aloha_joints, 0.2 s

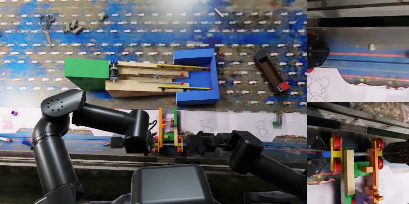R joints -4 -58 48 -134 1 42 43, 218 -89 16, -1 52 -85, 100 1 0, 12. L joints -80 30 -112 -124 -87 -69 -31, 214 85 16, 1 -7 -100, 100 0 1, 0. Camera 153 -7 1102, 24 7 -97, 1 -100 -7
[-1.399, 0.521, -1.951, -2.160, -1.520, -1.196, -0.536, 0.00, -0.075, -1.021, 0.831, -2.346, 0.014, 0.740, 0.745, 0.11]

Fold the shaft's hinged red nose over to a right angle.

[-1.401, 0.526, -1.948, -2.167, -1.526, -1.192, -0.529, 0.00, -0.075, -1.021, 0.831, -2.346, 0.014, 0.740, 0.745, 0.00]
